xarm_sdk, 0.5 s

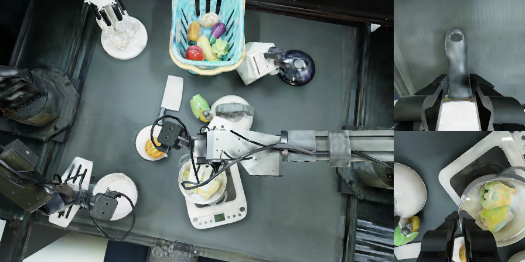R -69 -26 105, 0 0 -100, -98 22 0, 2. L -196 279 42, 1 0 -100, 99 -16 1, 28. Camera -114 1 719, 17 3 -99, 18 -98 0
right.set_servo_cartesian([-68.6, -25.9, 104.8, 179.9, 0.1, -102.5])
right.set_gripper_position(31)
left.set_servo_cartesian([-195.7, 279.1, 42.3, 179.7, -0.1, 80.8])
left.set_gripper_position(367)

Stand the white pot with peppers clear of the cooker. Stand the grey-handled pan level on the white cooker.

right.set_servo_cartesian([-69.6, -26.5, 120.9, 179.8, 0.1, -102.4])
right.set_gripper_position(0)
left.set_servo_cartesian([-198.2, 274.9, 70.5, 180.3, 0.6, 81.0])
left.set_gripper_position(0)
